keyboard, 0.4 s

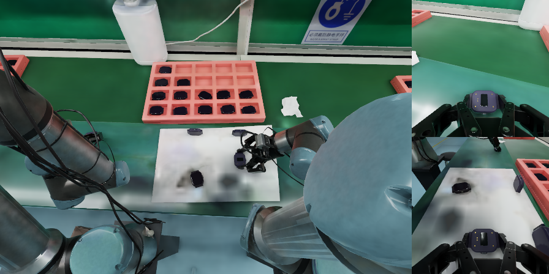R 119 727 271, -64 77 0, -1 -1 100, 61. L -486 730 376, -15 77 62, 97 0 23, 61. Camera 745, -2 89 45, 100 2 0

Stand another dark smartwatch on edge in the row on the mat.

R> r18 x11 L> w1 x12
